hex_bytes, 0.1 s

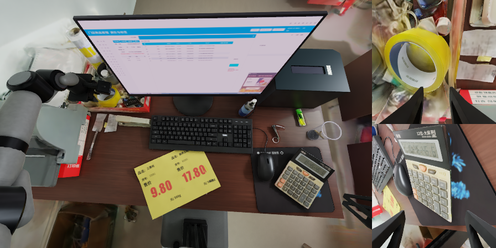R 521 558 -115, -57 69 45, 53 72 -44, 70. L -383 538 267, 0 100 6, -6 6 -100, 29. Camera 650, -3 96 27, 100 3 0

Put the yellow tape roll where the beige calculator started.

8008008007F67FF80138880E8098657F9804802AE4
